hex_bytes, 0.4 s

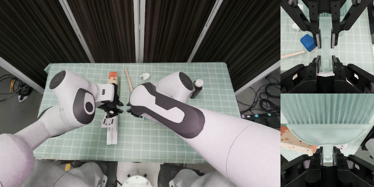R -43 705 217, -58 81 -1, 0 -2 -100, 21. L -93 710 217, 47 88 0, 0 0 -100, 25. Camera 915, 0 93 38, 100 -1 0

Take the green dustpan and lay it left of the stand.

8048007FF800800800ED97FB7FB807803806804FEC
